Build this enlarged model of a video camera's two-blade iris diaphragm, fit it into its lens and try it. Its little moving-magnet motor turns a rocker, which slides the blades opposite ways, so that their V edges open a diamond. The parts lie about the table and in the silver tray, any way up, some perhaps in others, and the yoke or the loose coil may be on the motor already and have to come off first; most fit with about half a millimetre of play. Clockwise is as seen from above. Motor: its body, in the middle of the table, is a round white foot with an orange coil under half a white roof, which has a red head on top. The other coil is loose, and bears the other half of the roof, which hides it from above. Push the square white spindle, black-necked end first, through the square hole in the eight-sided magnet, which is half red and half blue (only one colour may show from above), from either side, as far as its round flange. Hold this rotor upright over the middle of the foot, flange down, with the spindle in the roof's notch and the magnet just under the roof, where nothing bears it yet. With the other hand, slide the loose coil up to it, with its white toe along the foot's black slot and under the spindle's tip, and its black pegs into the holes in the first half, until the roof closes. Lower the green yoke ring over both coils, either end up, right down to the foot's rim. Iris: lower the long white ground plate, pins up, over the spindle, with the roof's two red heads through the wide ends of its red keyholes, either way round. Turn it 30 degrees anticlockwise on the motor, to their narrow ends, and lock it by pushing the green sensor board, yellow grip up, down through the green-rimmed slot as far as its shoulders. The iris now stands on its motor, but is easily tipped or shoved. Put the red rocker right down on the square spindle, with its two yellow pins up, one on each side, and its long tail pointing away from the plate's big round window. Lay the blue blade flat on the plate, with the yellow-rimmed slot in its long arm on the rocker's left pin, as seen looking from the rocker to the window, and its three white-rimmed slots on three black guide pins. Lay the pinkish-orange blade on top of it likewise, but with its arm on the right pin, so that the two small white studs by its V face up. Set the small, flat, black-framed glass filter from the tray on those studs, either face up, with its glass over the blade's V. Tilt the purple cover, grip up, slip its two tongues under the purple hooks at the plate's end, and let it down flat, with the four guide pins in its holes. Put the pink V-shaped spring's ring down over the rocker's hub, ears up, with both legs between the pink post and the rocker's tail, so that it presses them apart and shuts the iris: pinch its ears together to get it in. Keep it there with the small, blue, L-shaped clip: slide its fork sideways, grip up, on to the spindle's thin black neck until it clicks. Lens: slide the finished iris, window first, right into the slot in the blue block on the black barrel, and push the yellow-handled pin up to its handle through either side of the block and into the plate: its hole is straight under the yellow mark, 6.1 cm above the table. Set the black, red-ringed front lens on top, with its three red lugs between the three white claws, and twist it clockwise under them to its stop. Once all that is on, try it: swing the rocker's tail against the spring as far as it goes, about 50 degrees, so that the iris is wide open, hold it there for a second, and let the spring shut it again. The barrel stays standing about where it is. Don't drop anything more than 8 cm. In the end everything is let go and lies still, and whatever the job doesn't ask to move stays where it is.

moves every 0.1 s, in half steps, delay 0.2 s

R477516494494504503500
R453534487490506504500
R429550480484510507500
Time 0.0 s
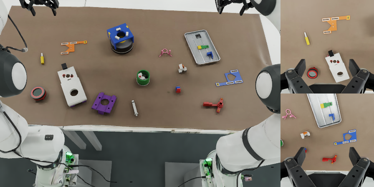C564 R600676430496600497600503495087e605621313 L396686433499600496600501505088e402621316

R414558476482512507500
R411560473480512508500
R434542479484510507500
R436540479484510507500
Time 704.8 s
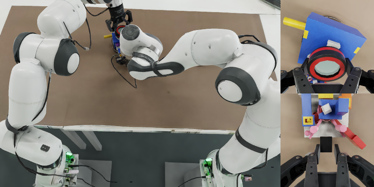C564 R490745411495597524598500522032e579633330 L480734452518596478584497554073e425652357

R496508504 L480500511501494504490
R496506504 L480500511501494504490
R494504503 L480500511501494504490
R494500503 L480500511501494504490
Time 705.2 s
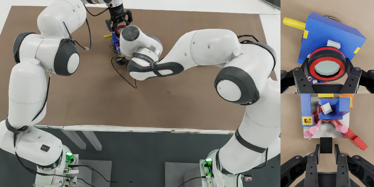C564 R490747411495597524598500522032e579633331 L480734452518596478584497554073e425652357

R496500501 L480500511501494504490
R496500501 L480500511501494504490
L480502511501494504490
L480502511501494504490
L480500511501494504490
L480500511501494504490
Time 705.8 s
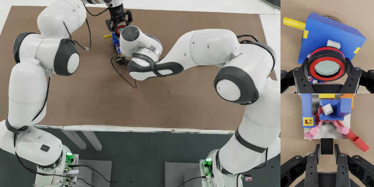C564 R489747411494597525598500522032e579634331 L480734452518596478584497554073e425652357

L480502511501494504490
L480502511501494504490
L480502511501494504490
L480500511501494504490
R501500499500500500467 L480500511501494504490
R501500499500500500467 L480502511501494504490
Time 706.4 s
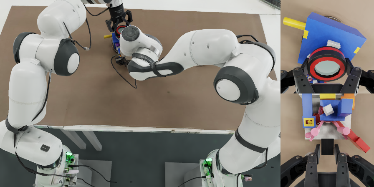C564 R489747412494597525598501522032e579634331 L480734452518596478584497554073e425652357

R501500499500500500469 L480500511501494504490
R501500499500500500475 L480500511501494504490
R501500499500500500475 L480502511501494504490
R501500499500500500475 L480500511501494504490
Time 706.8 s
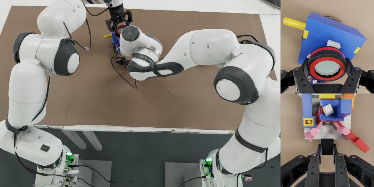C564 R489747412494597525598501522024e579634331 L480734452518596478584497554073e425652357

L480502511501494504490
L480502511501494504490
L480500511501494504490
L480500511501494504490
L480500511501494504490
L480502511501494504490
L480502511501494504490
L480502511501494504490
L480500511501494504490
L480500511501494504490
L480500511501494504490
L480502511501494504490
L480502511501494504490
L480502511501494504490
L480502511501494504490
L480500511501494504490
L480500511501494504490
R504498501500498500490 L480502511501494504490
R507498501500496500490 L480502511501494504490
R508498503500492500490 L480502511501494504490
R513496504500490500490 L480502511501494504490
R514496506500488497490 L480500511501494504490
R517496506500486497490 L480500511501494504490
R518496507499486499490 L482502510501494504490
R520496509499484499490 L483500508501494504490
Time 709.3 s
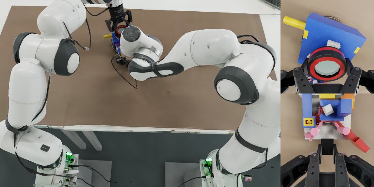C564 R489747412493597525597501523024e579633331 L480734453518596478584497554073e425652357

R521496507499484499490 L484500510501494504490
R521496507499484499490 L487500507501496504490
R523496506499484499490 L489500506501496504490
R523496506497484497490 L489500506501496504490
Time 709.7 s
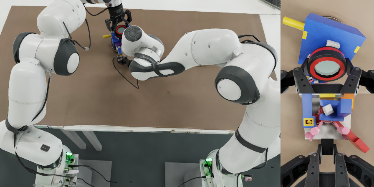C564 R490747413492596526596501527024e580633331 L479734453518596478584497555073e425652357

R523496506497484497490 L490500504501496504490
R523496506497484497490 L492500503
R524496504496486499490 L493500501
R523496503496486499490 L494500500
